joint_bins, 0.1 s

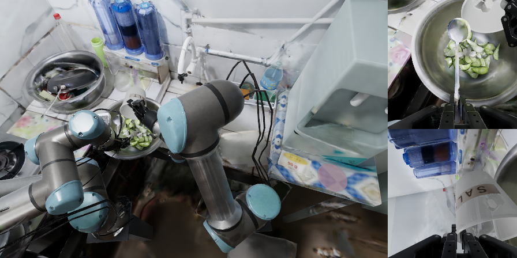R joints 119 -55 130 -254 -74 279, 424 187 234, 70 72 -2, -12 9 -99, 9. L joints 24 -146 142 -88 -76 -251, 242 236 180, 24 6 -97, 10 -99 -4, 12. Camera -131 -43 930, 51 -4 -86, -6 -100 1

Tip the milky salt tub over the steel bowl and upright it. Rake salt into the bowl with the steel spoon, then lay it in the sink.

115 101 135 160 142 116 0 128 134 127 122 128 129 0
